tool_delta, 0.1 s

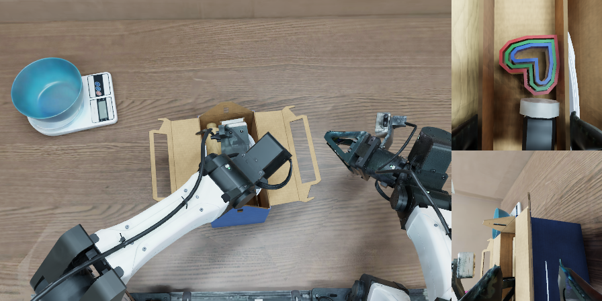R 206 710 291, -74 29 60, 39 92 4, 36. L 20 772 255, 4 89 46, 99 -11 13, 54. Camera 900, -1 93 36, 100 1 0

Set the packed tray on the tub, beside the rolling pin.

R500500500500500500499 L500501499500500501515
